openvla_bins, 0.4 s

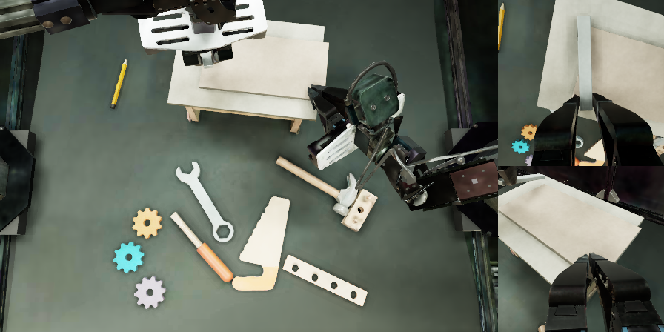R 100 -114 591, -54 -68 49, 81 -57 11, 0. L -61 -157 564, -7 8 99, 98 -16 9, 14. Camera 711, 1 -20 -98

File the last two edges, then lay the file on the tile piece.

128 128 128 128 128 128 0 142 118 111 130 135 70 0
